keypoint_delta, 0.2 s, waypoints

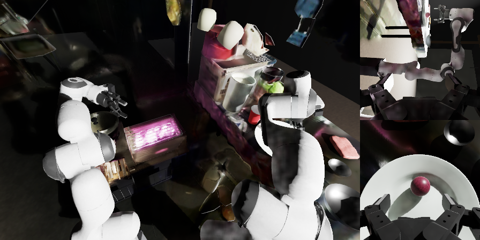R 583 588 525, 44 90 -6, -15 1 -99, 85. L -265 569 627, 88 20 -43, 18 -98 -8, 85. Camera 1114, 2 71 71, 100 -3 0

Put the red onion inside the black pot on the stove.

R500499500497504497496500497 L500500500
